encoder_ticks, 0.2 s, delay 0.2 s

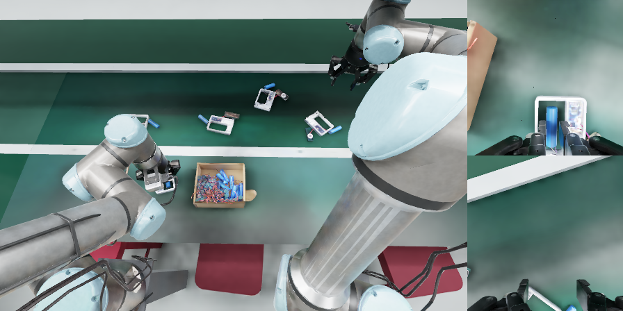R joints 74 -63 88 -116 -90 -179, 663 -355 117, 0 0 -100, -29 -96 0, 60. L joints 53 -95 146 -142 -90 -56, 329 227 28, 1 0 -100, -33 94 0, 19. Camera 79 -25 766, 42 4 -91, 5 -100 -2
2891,1336,3050,733,1024,9,60,2656,970,3709,436,1024,1416,19

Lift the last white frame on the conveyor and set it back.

2891,1336,3050,733,1024,9,60,2660,989,3588,539,1022,1786,19
